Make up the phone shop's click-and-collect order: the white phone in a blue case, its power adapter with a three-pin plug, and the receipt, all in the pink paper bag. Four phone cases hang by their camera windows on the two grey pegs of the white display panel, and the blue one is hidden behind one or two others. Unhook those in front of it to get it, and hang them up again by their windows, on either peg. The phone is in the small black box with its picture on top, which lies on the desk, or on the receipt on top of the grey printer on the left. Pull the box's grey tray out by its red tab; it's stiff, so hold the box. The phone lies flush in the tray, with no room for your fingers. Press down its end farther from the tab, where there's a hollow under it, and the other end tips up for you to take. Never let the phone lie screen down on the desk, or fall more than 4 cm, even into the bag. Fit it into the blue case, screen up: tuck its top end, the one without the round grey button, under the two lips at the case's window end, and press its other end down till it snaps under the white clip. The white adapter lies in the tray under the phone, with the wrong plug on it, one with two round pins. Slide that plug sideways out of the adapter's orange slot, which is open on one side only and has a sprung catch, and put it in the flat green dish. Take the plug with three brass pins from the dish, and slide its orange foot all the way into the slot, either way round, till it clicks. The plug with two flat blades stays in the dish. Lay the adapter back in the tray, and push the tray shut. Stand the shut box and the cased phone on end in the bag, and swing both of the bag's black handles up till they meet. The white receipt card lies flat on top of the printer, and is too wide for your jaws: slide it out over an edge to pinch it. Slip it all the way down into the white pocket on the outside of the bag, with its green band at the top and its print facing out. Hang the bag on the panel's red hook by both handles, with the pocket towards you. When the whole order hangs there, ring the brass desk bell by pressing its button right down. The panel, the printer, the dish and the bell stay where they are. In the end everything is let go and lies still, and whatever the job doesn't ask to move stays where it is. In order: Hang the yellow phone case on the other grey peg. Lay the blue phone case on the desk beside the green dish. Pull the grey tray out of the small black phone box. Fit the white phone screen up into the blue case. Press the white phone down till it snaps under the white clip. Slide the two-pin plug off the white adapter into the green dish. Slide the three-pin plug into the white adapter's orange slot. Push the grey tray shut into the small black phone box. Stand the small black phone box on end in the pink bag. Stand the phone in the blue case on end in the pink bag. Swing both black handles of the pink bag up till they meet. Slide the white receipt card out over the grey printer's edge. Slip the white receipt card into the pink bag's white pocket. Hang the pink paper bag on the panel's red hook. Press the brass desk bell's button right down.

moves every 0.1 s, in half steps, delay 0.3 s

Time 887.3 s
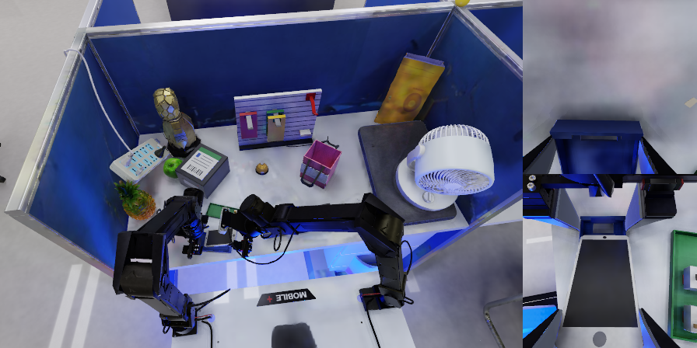C557 R475724337432573504506500600058 L448737337500600500507500600064

R482518495500496504490
R478524496
R480522497
R480516499500498504490
R480514501
R478506502500500506490
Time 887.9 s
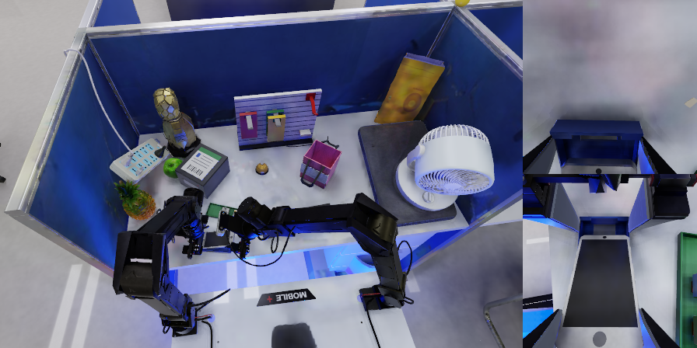C557 R472728336431572503504500600058 L448737337500600500507500600064

R480504499
R482506499500500506490
R484508499501500510490
R492514501501500518490
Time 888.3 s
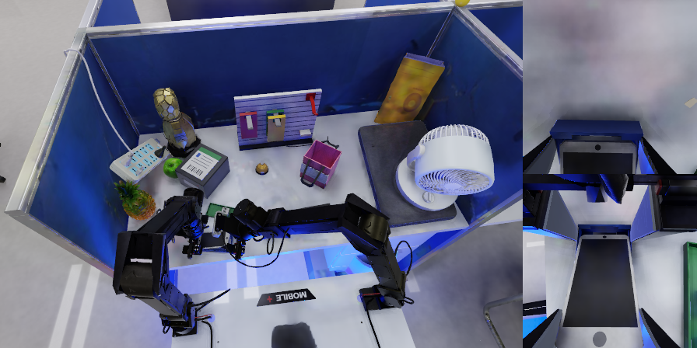C557 R468729337429570504504499600058 L448737337500600500507500600064

R496518500500500524490
R496518500500498526490
R498518500502500526490
R498512498501500518490 L504502502
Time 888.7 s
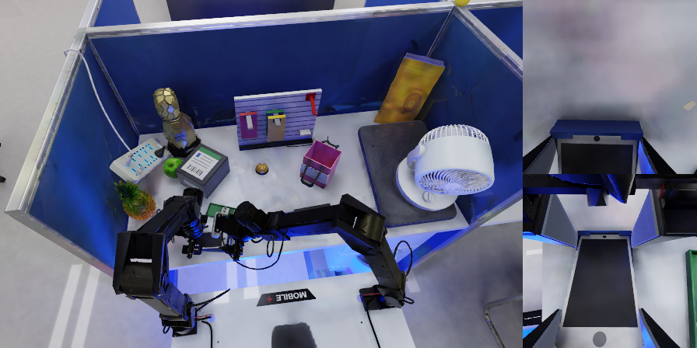C557 R466732337423563504504499600058 L448737337499600500506500600064

R498504498501500508490 L506502502
L506502500
L506502500
L506502500
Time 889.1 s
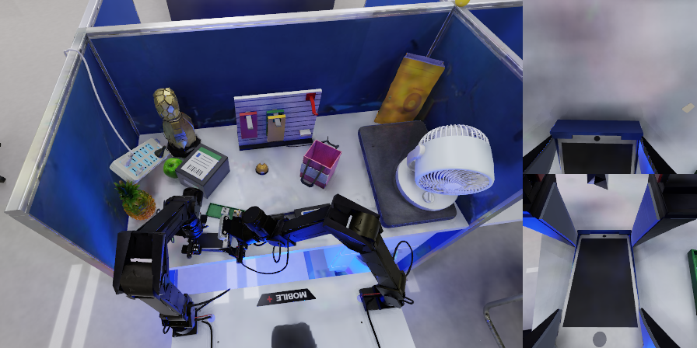C557 R466734337416555504504499600058 L447737337498600500506500600064

L506502500
L506502500
L506502500
L506502500
L506502500
L506502500
L506502500
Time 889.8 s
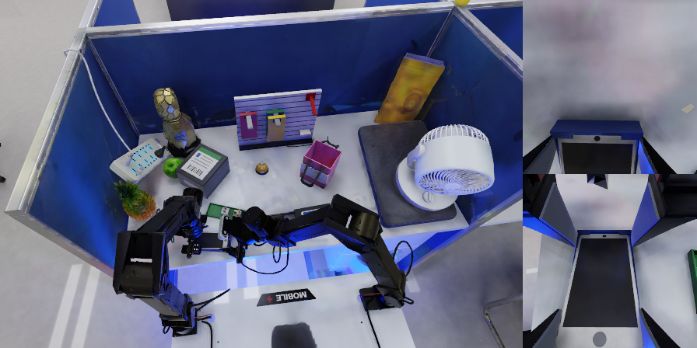C557 R466734337416555504505499600058 L447737337498600500506500600064

L506502500
R498498498500500500514 L506502500
R498498498500500500511 L506502500
R498500498500500500509 L506502500
R506506504 L506502500
R509508507 L506502500
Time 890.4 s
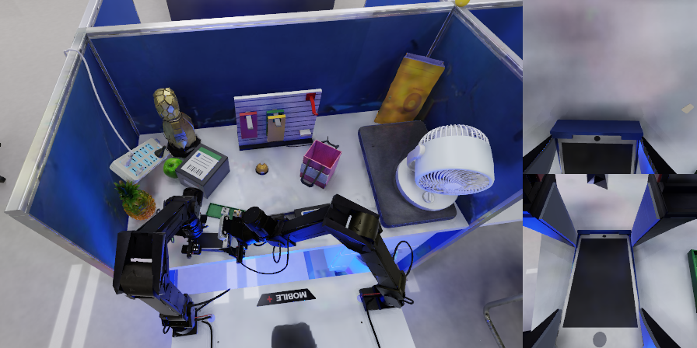C557 R465733336415553504504499600068 L447737337498600500506500600064

R508508503 L506502500
R508488501 L506502500
R510470499 L506502500
R510468501499500486500 L506502500
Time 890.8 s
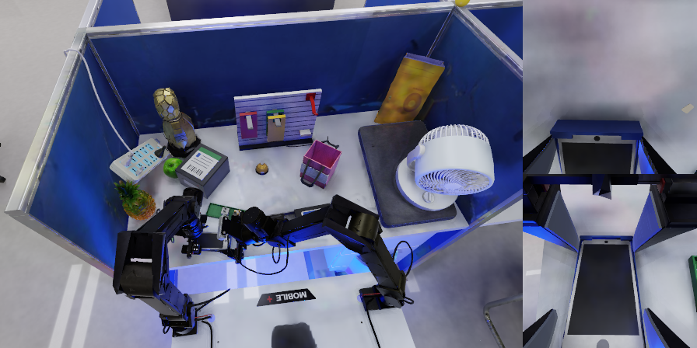C557 R466733337416554504504499600068 L447737337498600500506500600064

R510478503498500472500 L506502500
R514498503499500460500 L506502500
R518508501499500458500 L506502500
R516522499500500470500 L506502500
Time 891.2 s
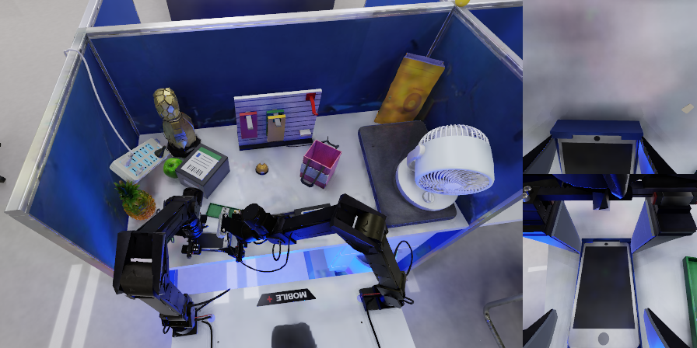C557 R467729337420560503505501600068 L447737337498600500506500600064

R512534499501500484500 L506502500
R508542497501500492468 L506502500
R504534498502498498468 L506502500
R504528500502498502480 L506502500
